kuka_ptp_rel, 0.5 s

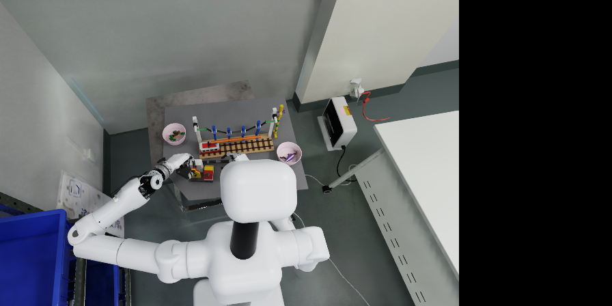R joints -4 -6 21 -113 38 -6 5, 408 31 117, 15 99 0, 82 -12 56, 36, tips -39 122 190, -44 176 207, -50 121 152, -70 125 143, -91 131 136. L joints -63 70 -55 -130 20 39 -22, 386 155 122, -9 -64 -76, 99 -15 1, 10, tips 22 105 200, 22 152 212, 33 118 159, 55 122 155, 77 127 151. Camera -101 28 1124, 48 -3 -88, -11 -99 -2

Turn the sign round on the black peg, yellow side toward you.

R: GRIP(42.3)
L: PTP_REL {A1 -1.50, A2 -2.42, A3 -0.60, A4 3.08, A5 -1.31, A6 -0.33, A7 -1.81}
L: GRIP(0.0)
